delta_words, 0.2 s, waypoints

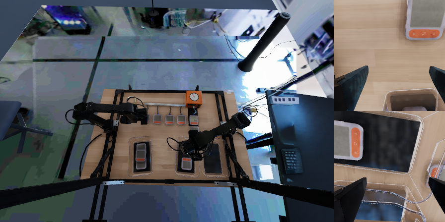R 183 882 130, 1 100 0, -5 0 100, 79. L -224 911 305, -2 100 0, 100 2 -3, 79. Camera 1013, 1 91 41, 100 -1 0

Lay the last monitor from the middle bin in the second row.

R left 13 near 41 ccw 29 open 1 L right 0 tipaway 0 open 1
